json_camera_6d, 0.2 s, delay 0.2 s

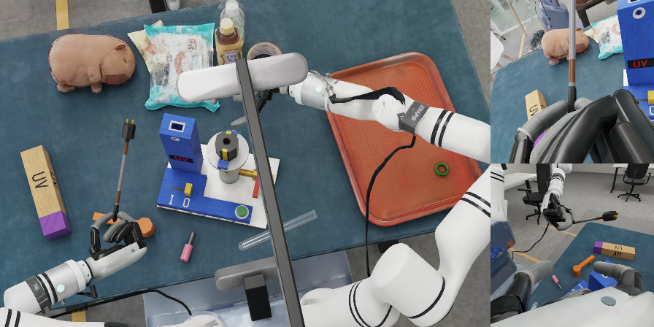R -35 -96 1129, -72 67 17, -62 -73 27, 50, tips 1 90 132, -12 133 153, -14 79 83, -30 81 74, -49 81 77. L -248 97 1170, -19 -70 69, 93 10 36, 7, tips 2 96 114, 26 107 140, 27 71 84, 38 79 72, 51 86 60. Camera 1417, 0 -32 -95
{"right": {"position": [-0.035, -0.096, 1.129], "rotation": [-0.310, -0.091, -0.946, -0.622, -0.734, 0.274], "gripper": 0.050, "thumb": [0.001, 0.090, 0.132], "index": [-0.012, 0.133, 0.153], "middle": [-0.014, 0.079, 0.083], "ring": [-0.030, 0.081, 0.074], "little": [-0.049, 0.081, 0.077]}, "left": {"position": [-0.248, 0.097, 1.170], "rotation": [0.325, -0.709, -0.626, 0.926, 0.104, 0.363], "gripper": 0.007, "thumb": [0.002, 0.096, 0.114], "index": [0.026, 0.107, 0.140], "middle": [0.027, 0.071, 0.084], "ring": [0.038, 0.079, 0.072], "little": [0.051, 0.086, 0.060]}}

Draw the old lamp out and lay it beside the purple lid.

{"right": {"position": [-0.031, -0.087, 1.163], "rotation": [-0.465, 0.037, -0.885, -0.597, -0.751, 0.282], "gripper": 0.062, "thumb": [0.000, 0.089, 0.132], "index": [-0.012, 0.134, 0.153], "middle": [-0.014, 0.079, 0.083], "ring": [-0.030, 0.081, 0.074], "little": [-0.049, 0.081, 0.077]}, "left": {"position": [-0.274, 0.125, 1.202], "rotation": [0.144, -0.788, -0.599, 0.947, -0.066, 0.313], "gripper": 0.000, "thumb": [0.002, 0.096, 0.115], "index": [0.026, 0.108, 0.140], "middle": [0.027, 0.071, 0.084], "ring": [0.038, 0.079, 0.072], "little": [0.051, 0.086, 0.060]}}
